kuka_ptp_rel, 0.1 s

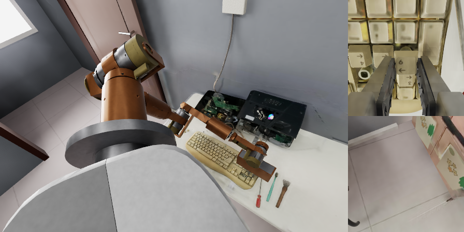R joints 116 -87 -68 -79 11 53 -8, 698 -444 173, 67 -1 -74, 1 -100 2, 84. L joints 52 80 -33 -76 -31 75 -87, 488 255 54, 2 -1 -100, 39 -92 2, 13. Base. Head 65 56. Camera 133 54 952, 15 65 -74, 89 -41 -18

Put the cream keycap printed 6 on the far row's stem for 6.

L: PTP_REL {A1 0.00, A2 0.09, A3 0.06, A4 0.32, A5 0.03, A6 -0.25, A7 0.06}
L: GRIP(11.3)
